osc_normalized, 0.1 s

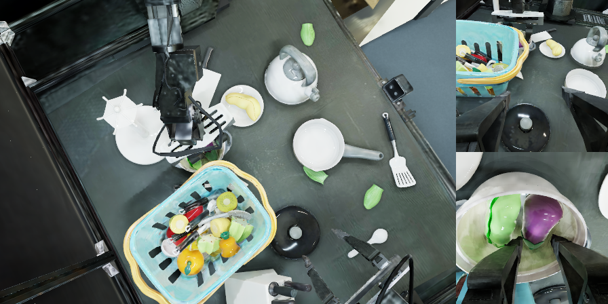R 129 -93 35, -11 17 -98, -99 -9 9, 31. L 54 175 173, 16 -93 -34, -97 -21 12, 59. Camera 162 39 759, -9 -15 -99, -86 50 0

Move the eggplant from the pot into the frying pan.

[0.001, 0.000, -0.011, 0.000, 0.000, 0.000, -0.05, 0.000, 0.000, 0.000, 0.000, 0.000, 0.000, -1.00]
